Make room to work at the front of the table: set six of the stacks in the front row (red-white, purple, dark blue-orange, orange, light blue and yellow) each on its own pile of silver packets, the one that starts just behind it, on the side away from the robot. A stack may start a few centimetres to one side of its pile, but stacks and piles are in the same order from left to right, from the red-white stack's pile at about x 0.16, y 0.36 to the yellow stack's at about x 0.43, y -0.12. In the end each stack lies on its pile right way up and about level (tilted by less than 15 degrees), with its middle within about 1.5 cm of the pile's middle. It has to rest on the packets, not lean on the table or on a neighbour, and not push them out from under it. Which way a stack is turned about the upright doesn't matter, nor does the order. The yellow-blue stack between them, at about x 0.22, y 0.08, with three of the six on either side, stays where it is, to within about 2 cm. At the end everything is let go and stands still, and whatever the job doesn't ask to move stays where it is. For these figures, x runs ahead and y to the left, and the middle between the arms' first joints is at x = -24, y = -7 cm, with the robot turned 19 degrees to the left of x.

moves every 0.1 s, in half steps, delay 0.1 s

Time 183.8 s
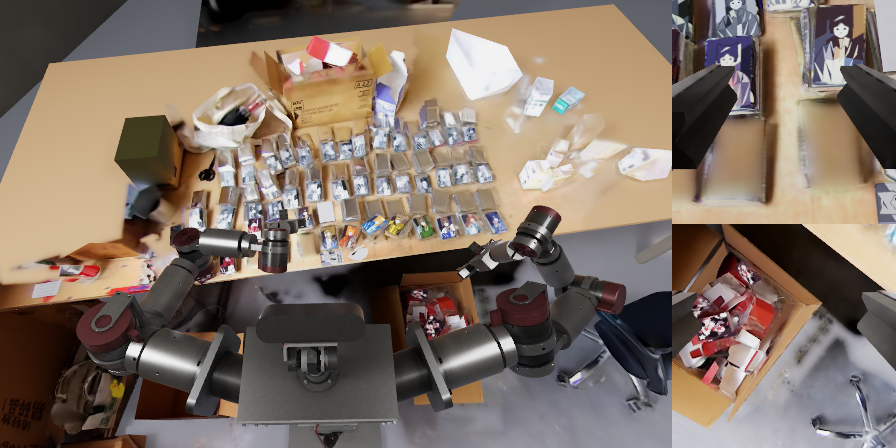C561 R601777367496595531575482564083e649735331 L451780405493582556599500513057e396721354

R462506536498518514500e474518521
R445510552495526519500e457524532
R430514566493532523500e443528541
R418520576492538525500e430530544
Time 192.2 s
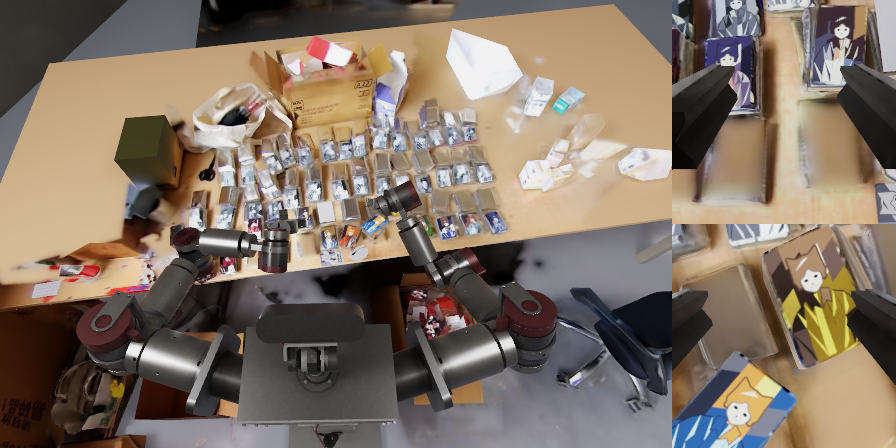C561 R540794432515584553597499475075e567747344 L451780405493582556599500513057e396721354

R473504470498540520500e461480493
R472506466497542518500e459478494
R471504464497542515500e461476493
R472502466498540514500e464478493
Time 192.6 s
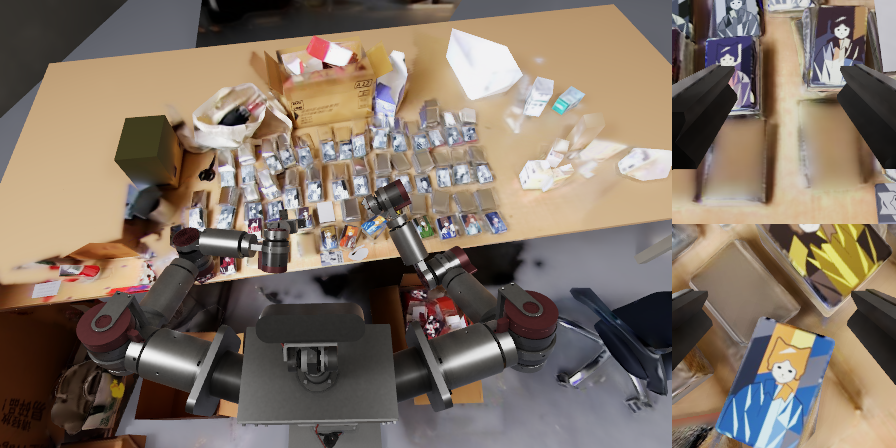C561 R536796426518587546583511445075e560743342 L451780405493582556599500513057e396721354

R475502466500536513500e467482491
R476502468499530511500e471484490
R480502472499524508500e477486493
R487498480499518506500e483488495
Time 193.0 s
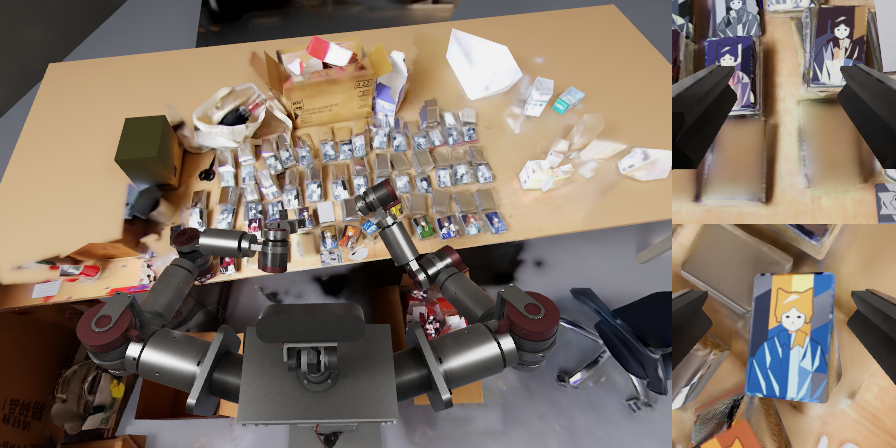C561 R531797419521589541566517427075e555740341 L451780405493582556599500513057e396721354

R493498488500510503500e489492496
R496498495e494496499
hold
hold
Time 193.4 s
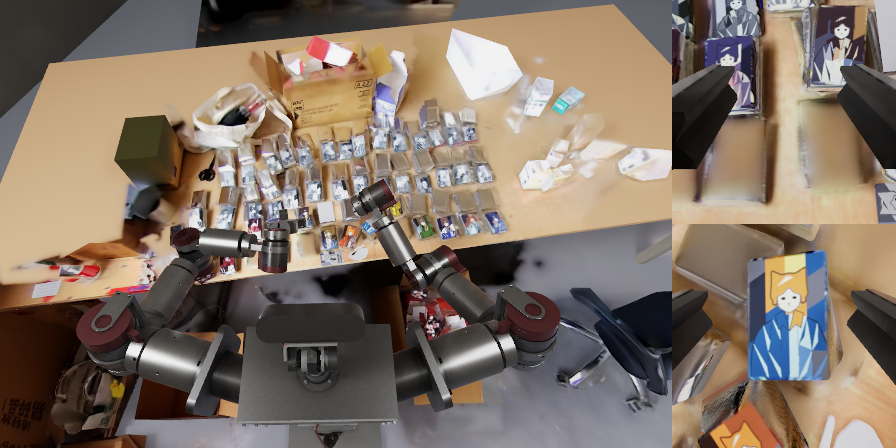C561 R531797418522589539563518424075e553739340 L451780405493582556599500513057e396721354

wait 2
R496510495
R492520491
R494526492
R498526494
R500528497
